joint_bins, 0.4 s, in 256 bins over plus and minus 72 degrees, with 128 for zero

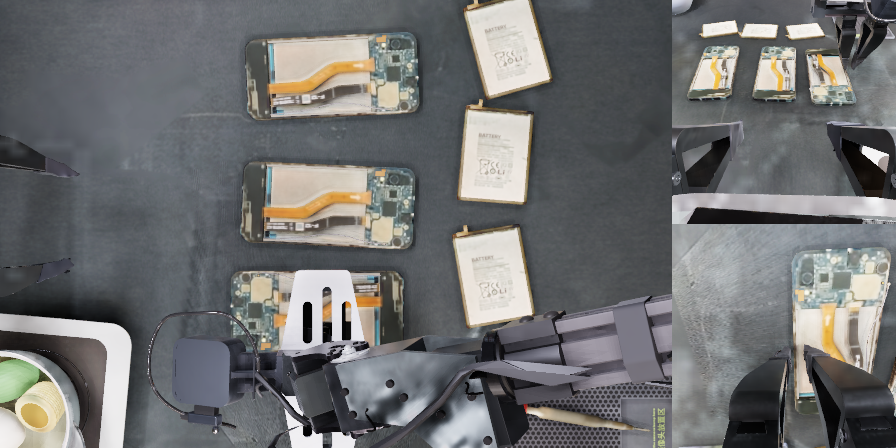R joints 15 30 0 -3 50 18, -120 17 27, -1 18 -98, 100 0 -1, 9. L joints -2 -42 83 -8 -12 10, -5 212 110, 0 -87 -50, -100 0 0, 63. Camera -26 -17 865, 2 2 -100, 0 -100 -2

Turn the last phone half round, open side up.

128 130 128 128 126 128 35 128 128 128 128 128 128 255
